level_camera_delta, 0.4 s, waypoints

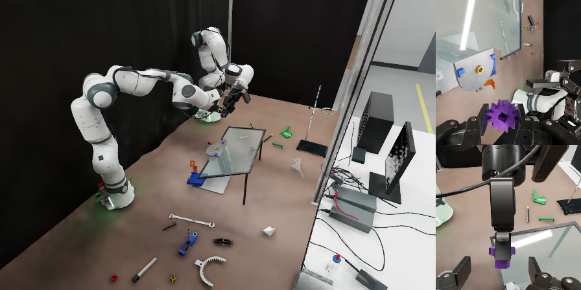R 15 724 1311, 45 66 60, 80 0 -60, 75. L 39 748 1336, -49 55 -68, -33 -84 -44, 41. Camera 1122, 0 60 80, 100 0 0

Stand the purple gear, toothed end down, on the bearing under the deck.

R515514516501500500499 L500500500500500500460
